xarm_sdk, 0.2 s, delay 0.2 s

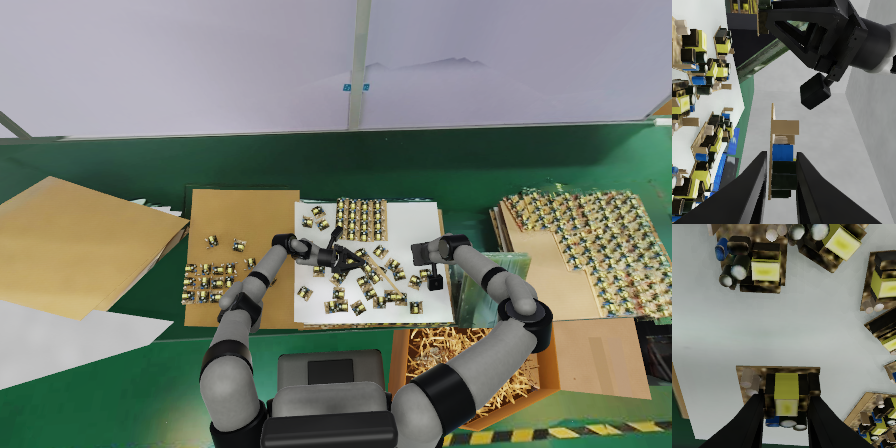R 425 -306 75, 26 2 -97, -10 100 -1, 23. L 402 -110 87, -20 -98 1, 2 1 100, 16. Camera 63 -5 1163, 40 -3 -91, -4 -100 1
right.set_servo_cartesian([424.8, -306.1, 74.6, -179.6, 15.0, -174.4])
right.set_gripper_position(215)
left.set_servo_cartesian([402.0, -109.7, 87.5, 89.2, 1.1, -11.4])
left.set_gripper_position(149)

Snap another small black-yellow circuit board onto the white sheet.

right.set_servo_cartesian([459.6, -335.3, 44.2, -178.8, 15.3, -182.1])
right.set_gripper_position(0)
left.set_servo_cartesian([401.9, -109.9, 87.4, 89.2, 1.1, -11.4])
left.set_gripper_position(0)
